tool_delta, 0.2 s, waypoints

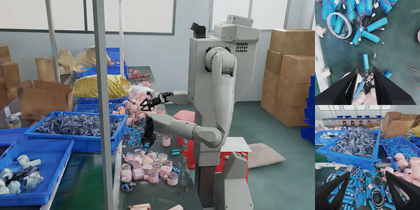R -120 741 1984, -93 36 -10, -11 0 99, 89. L -73 900 1655, -15 97 17, 98 13 13, 38. Camera 947, 0 34 94, 100 0 0

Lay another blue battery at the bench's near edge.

L499500519500500501501
